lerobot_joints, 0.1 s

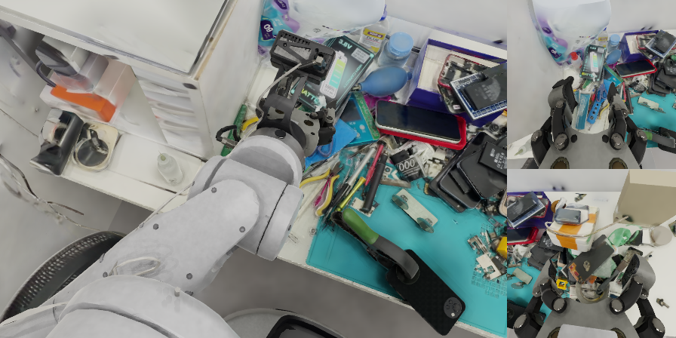R joints -90 -79 93 -126 -76 -3 64, 448 -241 159, 78 13 -62, 15 -99 -2, 121. L joints 111 -57 -84 -141 70 29 -44, 376 261 195, 86 2 -52, 2 -100 0, 56. Camera 82 204 725, 29 15 -95, 44 -90 -1
{"right_j1.pos": -90.1, "right_j2.pos": -79.5, "right_j3.pos": 92.7, "right_j4.pos": -125.6, "right_j5.pos": -76.2, "right_j6.pos": -3.0, "right_j7.pos": 64.4, "right_grip.pos": 100, "left_j1.pos": 111.5, "left_j2.pos": -57.3, "left_j3.pos": -84.1, "left_j4.pos": -140.5, "left_j5.pos": 70.0, "left_j6.pos": 29.2, "left_j7.pos": -43.5, "left_grip.pos": 47}

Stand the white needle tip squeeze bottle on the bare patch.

{"right_j1.pos": -90.1, "right_j2.pos": -79.5, "right_j3.pos": 92.7, "right_j4.pos": -125.6, "right_j5.pos": -76.2, "right_j6.pos": -3.0, "right_j7.pos": 64.4, "right_grip.pos": 100, "left_j1.pos": 121.0, "left_j2.pos": -58.9, "left_j3.pos": -84.5, "left_j4.pos": -140.3, "left_j5.pos": 70.9, "left_j6.pos": 29.3, "left_j7.pos": -33.7, "left_grip.pos": 46}
